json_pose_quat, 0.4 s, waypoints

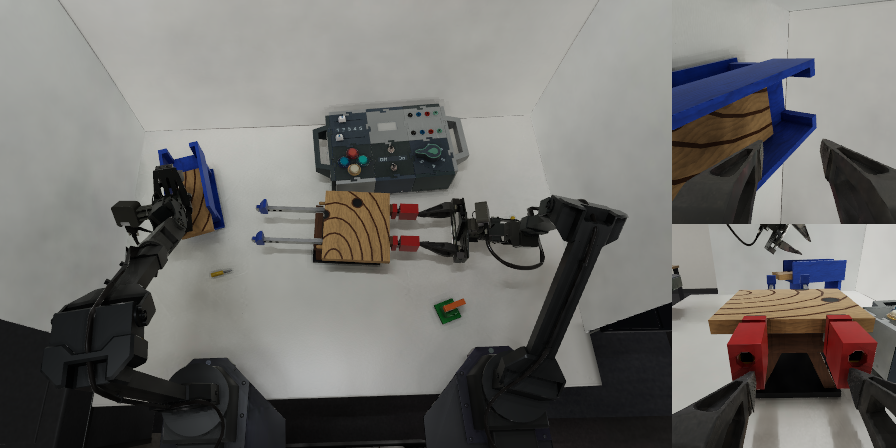R 352 -180 94, 8 100 -1, 100 -8 1, 66. L 448 372 186, 79 23 -56, 58 0 82, 40. Camera -20 32 1017, 39 -1 -92, -4 -100 -1
{"right": {"position": [0.352, -0.180, 0.094], "rotation": [0.475, -0.519, -0.484, -0.520], "gripper": 0.066}, "left": {"position": [0.448, 0.372, 0.186], "rotation": [0.250, 0.586, 0.663, 0.394], "gripper": 0.040}}

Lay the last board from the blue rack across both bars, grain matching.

{"right": {"gripper": 0.067}, "left": {"position": [0.350, 0.344, 0.170], "rotation": [0.326, 0.377, 0.709, 0.498]}}
